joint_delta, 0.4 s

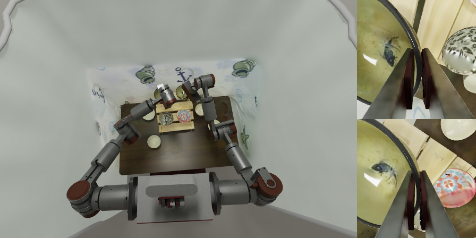R joints 157 -104 -94 -55 2 110 71, 617 -110 297, 19 12 -97, -81 -54 -23, 3. L joints -146 -107 150 -65 -28 105 8, 596 61 303, 22 7 -97, -92 -32 -23, 6. Camera 74 -34 1425, 32 0 -95, -4 -100 -1

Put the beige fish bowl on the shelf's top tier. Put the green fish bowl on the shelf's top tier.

R502507471517527477523497 L497488502552507462517494
